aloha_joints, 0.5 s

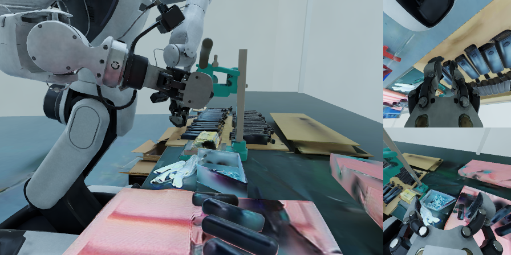R joints -120 -60 131 -105 -47 -48 16, 352 -441 216, 88 38 -28, 39 -92 -1, 120. L joints -13 -99 50 -98 117 -35 13, 238 -1 44, 0 0 -100, 59 81 0, 15. Camera 390 -927 268, -12 96 -25, 99 12 0
[-0.229, -1.736, 0.871, -1.719, 2.051, -0.619, 0.223, 0.12, -2.088, -1.046, 2.289, -1.836, -0.816, -0.832, 0.274, 1.00]

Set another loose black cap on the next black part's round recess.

[-0.208, -1.741, 0.847, -1.719, 2.098, -0.644, 0.247, 0.12, -2.088, -1.046, 2.289, -1.836, -0.816, -0.832, 0.274, 1.00]
